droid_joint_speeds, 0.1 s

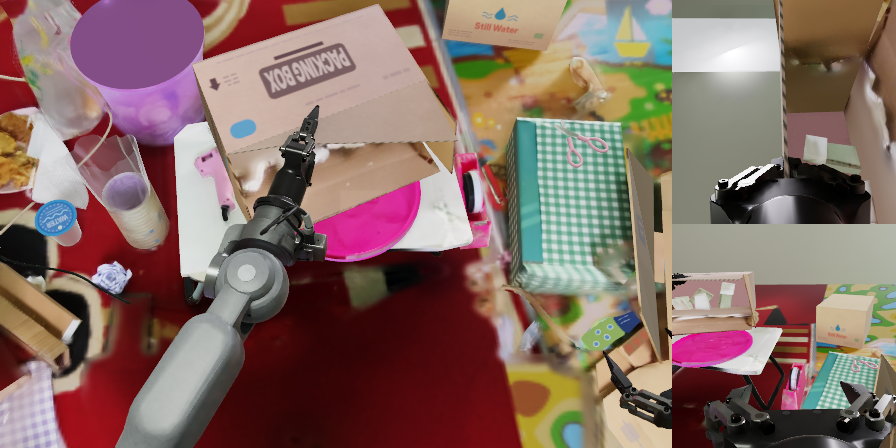R joints -102 76 77 110 23 -7 -51, 322 -439 371, 92 23 -31, 24 -97 -1, 96. L joints 36 -79 7 -79 69 13 3, 704 -37 433, 93 -36 -2, -2 -1 -100, 4. Camera 101 -5 1246, 45 -5 -89, -10 -99 0

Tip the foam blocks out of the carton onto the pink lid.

[0.00, 0.00, 0.00, 0.00, 0.00, 0.00, 0.00, 0.00, -0.40, -0.07, 0.43, 0.80, -0.19, 0.15, -0.82, 1.00]
